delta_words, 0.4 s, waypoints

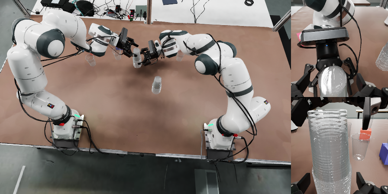R -55 1052 775, -93 35 -12, -13 1 99, 89. L -47 952 773, 84 54 -8, -9 0 -100, 90. Camera 1124, 1 92 39, 100 -1 0

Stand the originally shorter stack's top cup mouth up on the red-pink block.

R right 1 down 7 near 1 tipaway 0 open 1 L left 2 up 5 near 2 tipaway 0 close 1
